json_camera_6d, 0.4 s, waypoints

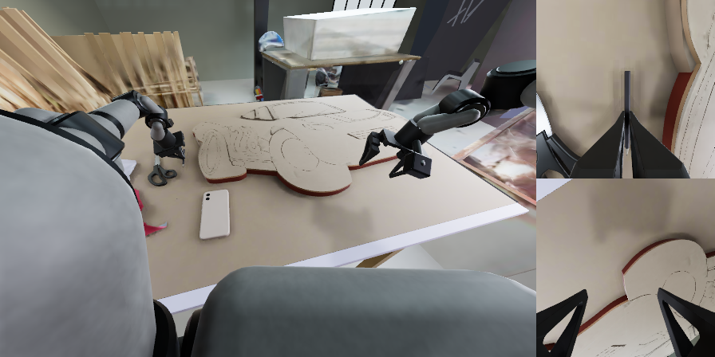R 302 -30 470, -26 63 74, -93 -37 -1, 88. L -336 -88 667, 10 43 90, 94 -34 6, 5. Base. Camera 442, 1 -69 -72
{"right": {"position": [0.302, -0.030, 0.470], "rotation": [-0.265, 0.687, -0.677, -0.930, -0.368, -0.010], "gripper": 0.088}, "left": {"position": [-0.336, -0.088, 0.667], "rotation": [-0.329, -0.836, 0.438, 0.939, -0.338, 0.061], "gripper": 0.005}, "base": [0.000, 0.000, 0.000]}

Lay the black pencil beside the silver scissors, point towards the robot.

{"right": {"position": [0.302, -0.030, 0.470], "rotation": [-0.265, 0.687, -0.677, -0.930, -0.367, -0.009], "gripper": 0.090}, "left": {"position": [-0.335, -0.089, 0.668], "rotation": [-0.333, -0.838, 0.433, 0.937, -0.344, 0.056], "gripper": 0.000}, "base": [0.000, 0.000, 0.000]}
